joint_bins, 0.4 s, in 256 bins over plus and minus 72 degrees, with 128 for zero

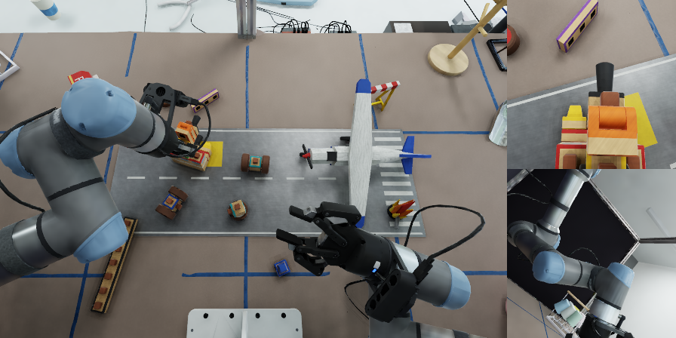R joints 10 -71 85 42 76 -38, 286 -79 266, 33 92 22, 66 -39 64, 48. L joints -35 -121 -99 -102 -103 -50, 495 158 103, 24 -10 -97, -31 -95 2, 32. Camera 226 -18 691, 35 -1 -94, -1 -100 1

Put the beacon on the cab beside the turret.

125 109 156 75 131 137 140 127 129 119 136 127 129 141
